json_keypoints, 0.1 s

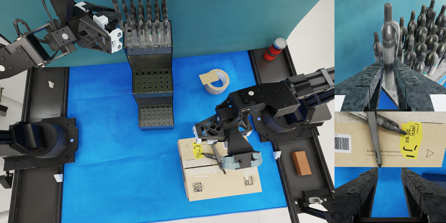R -85 -136 212, -25 6 -97, -5 100 8, 26. L 215 102 427, 68 -64 -35, -68 -73 0, 9. Camera -146 18 779, 29 -3 -96, -11 -99 0
{"right": {"points": [-56.0, -144.1, 328.0, -84.4, -159.2, 210.2, -86.6, -113.8, 213.7]}, "left": {"points": [133.3, 178.6, 468.6, 205.3, 91.1, 426.6, 225.1, 112.2, 426.5]}}

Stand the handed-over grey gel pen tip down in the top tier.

{"right": {"points": [-61.0, -147.0, 319.7, -89.1, -169.9, 202.9, -94.0, -123.1, 204.4]}, "left": {"points": [140.9, 173.7, 466.1, 215.6, 89.0, 424.4, 229.4, 103.5, 424.3]}}
